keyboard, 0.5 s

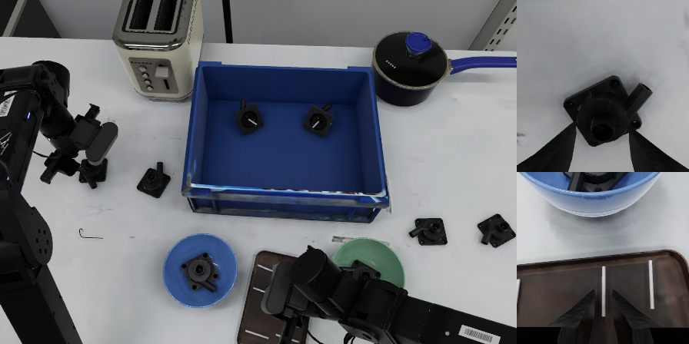R 22 759 133, -60 77 21, 33 0 94, 15. L -348 731 388, 0 100 1, -39 1 -92, 39. Camera 776, 0 90 44, 100 0 0

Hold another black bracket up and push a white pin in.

R> a1 f4 w1 x1 L> f5 x1
